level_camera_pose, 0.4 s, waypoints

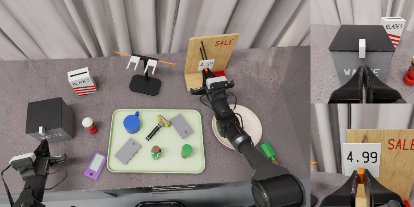R 179 671 476, -22 1 98, 98 -1 22, 9. L -398 728 217, -18 33 93, 98 1 19, 0. Camera 848, -2 89 46, 100 2 0
R545668369478501598598499522009 L400682304482533593598501519000

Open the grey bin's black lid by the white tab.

R545670366480531593598499521008 L399683310482536592598499519000
